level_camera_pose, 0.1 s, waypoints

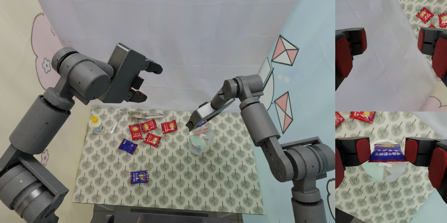R 172 1017 511, -6 97 23, 86 -6 51, 46. L -70 726 542, 32 82 48, -54 57 -62, 106. Camera 1261, 0 87 49, 100 0 0
R543754378494597523586494551046 L482682385532582548446557438106

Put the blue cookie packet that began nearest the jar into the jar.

R544755377495598518593498538036 L483681385532582548446557438106
